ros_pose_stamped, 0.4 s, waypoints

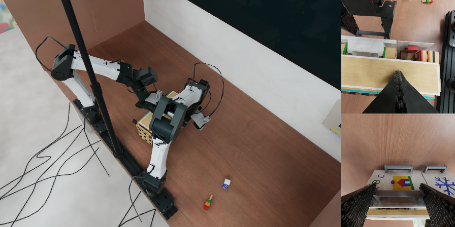R 327 -84 98, -5 25 -97, -99 -17 1, 90. L 222 11 142, 14 -56 -82, -97 -25 1, 0. Camera -168 -549 1070, 38 44 -81, 76 -65 0
right_pose: {position: {x: 0.3268, y: -0.0835, z: 0.0976}, orientation: {x: -0.758, y: 0.639, z: 0.102, w: 0.080}}
right_gripper: {position: 0.0896}
left_pose: {position: {x: 0.2221, y: 0.0111, z: 0.1419}, orientation: {x: 0.755, y: -0.582, z: 0.238, w: 0.187}}
left_gripper: {position: 0.0000}

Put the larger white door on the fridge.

right_pose: {position: {x: 0.3250, y: -0.0807, z: 0.0986}, orientation: {x: -0.758, y: 0.639, z: 0.107, w: 0.079}}
right_gripper: {position: 0.0912}
left_pose: {position: {x: 0.2163, y: 0.0248, z: 0.1160}, orientation: {x: 0.775, y: -0.576, z: 0.197, w: 0.169}}
